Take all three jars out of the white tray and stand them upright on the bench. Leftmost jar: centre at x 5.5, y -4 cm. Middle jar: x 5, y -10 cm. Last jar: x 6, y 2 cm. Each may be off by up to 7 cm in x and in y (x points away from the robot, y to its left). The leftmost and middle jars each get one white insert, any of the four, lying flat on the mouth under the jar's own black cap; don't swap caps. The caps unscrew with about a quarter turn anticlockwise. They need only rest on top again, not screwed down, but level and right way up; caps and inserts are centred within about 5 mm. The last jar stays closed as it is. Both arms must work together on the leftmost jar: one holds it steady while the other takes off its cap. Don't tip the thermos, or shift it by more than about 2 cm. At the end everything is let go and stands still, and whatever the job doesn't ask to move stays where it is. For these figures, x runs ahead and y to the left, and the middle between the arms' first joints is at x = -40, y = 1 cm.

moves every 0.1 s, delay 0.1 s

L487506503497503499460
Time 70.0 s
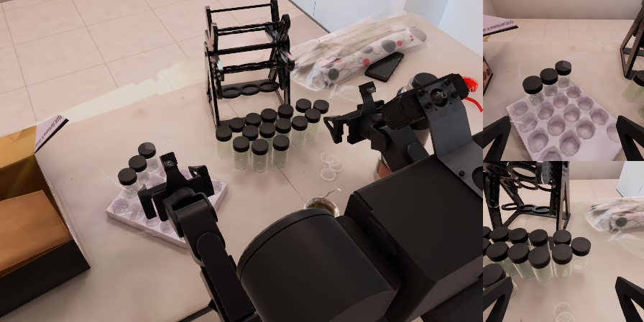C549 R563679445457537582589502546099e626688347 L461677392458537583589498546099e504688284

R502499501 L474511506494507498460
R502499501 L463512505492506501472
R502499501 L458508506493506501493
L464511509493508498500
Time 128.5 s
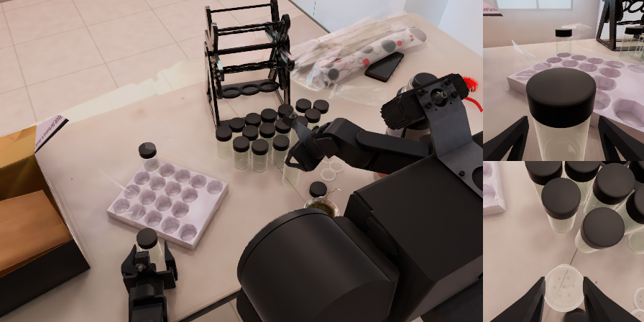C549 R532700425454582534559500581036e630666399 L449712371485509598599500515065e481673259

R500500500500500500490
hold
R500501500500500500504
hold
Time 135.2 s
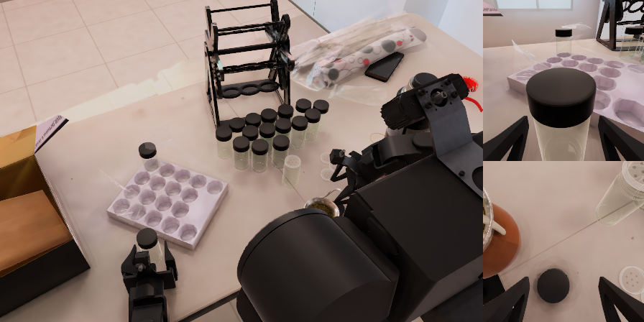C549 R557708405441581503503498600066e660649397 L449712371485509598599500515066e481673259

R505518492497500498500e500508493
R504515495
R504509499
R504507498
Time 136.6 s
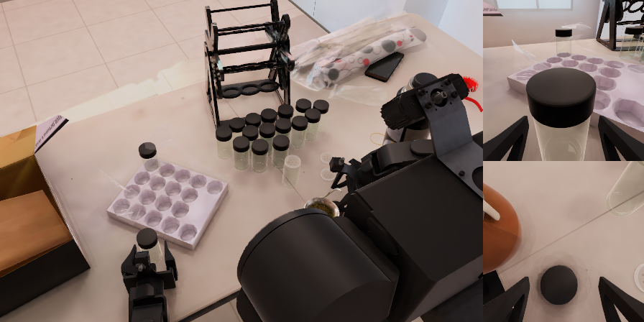C549 R558713403443582501503500600066e660652395 L449712371485509598599500515066e481673259

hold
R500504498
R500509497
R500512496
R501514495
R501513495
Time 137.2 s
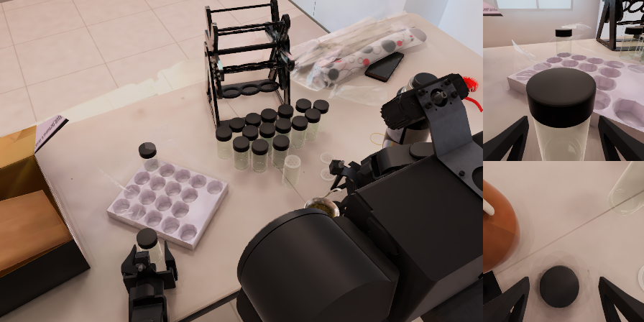C549 R558716402442582502503500600066e660653394 L449712371485509598599500515066e481673259

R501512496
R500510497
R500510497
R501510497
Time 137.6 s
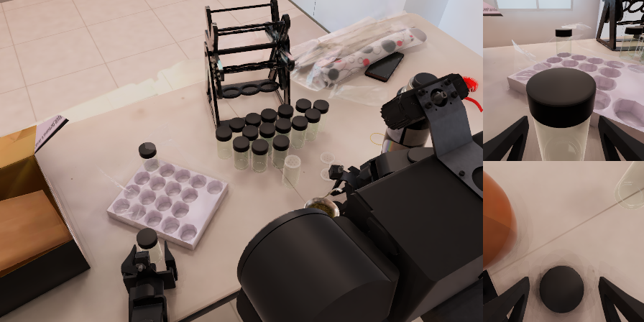C549 R558719402442582502503500600066e659654394 L449712371485509598599500515066e481673259

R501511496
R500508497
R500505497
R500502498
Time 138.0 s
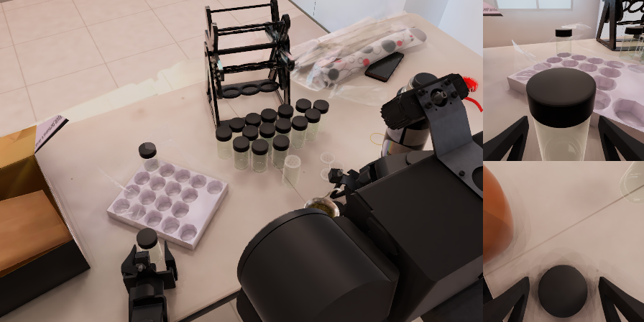C549 R558721401443582502503500600066e659654393 L449712371485509598599500515066e481673259

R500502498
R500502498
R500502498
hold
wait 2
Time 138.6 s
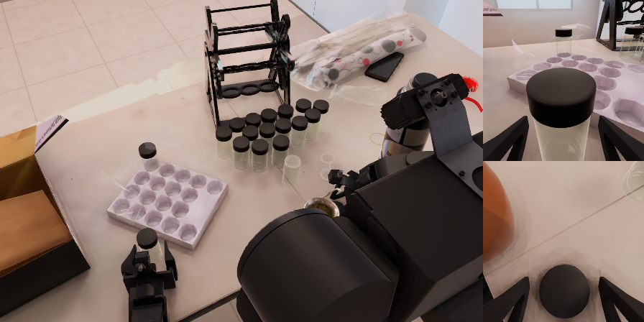C549 R558722401443582501503500600066e658655393 L449712371485509598599500515066e481673259

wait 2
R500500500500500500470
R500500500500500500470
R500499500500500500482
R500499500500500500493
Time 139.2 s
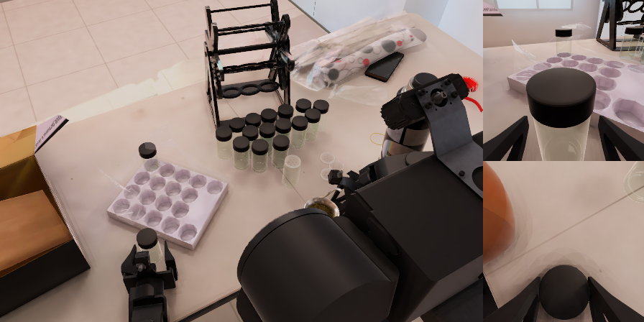C549 R558722401443582501503500600044e658655393 L449712371485509598599500515066e481673259

R500499500500500500493
R499499500500500500493
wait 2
R499490500
R499480500
R496460502501504502490
R495444506501508502490
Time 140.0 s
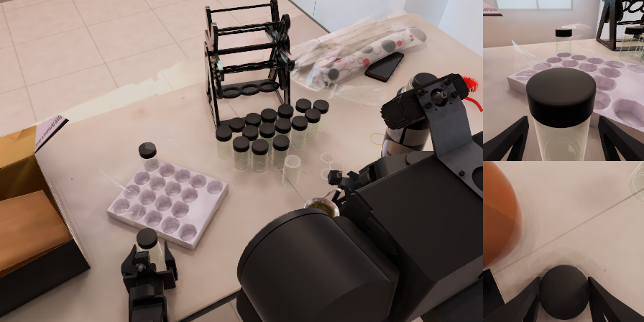C549 R558718400445583502505501600044e659654393 L449712371485509598599500515066e481673259

R493432510502511503490
R489430508502512503490
R479436514502514504490
R468441522503516505490e471521505
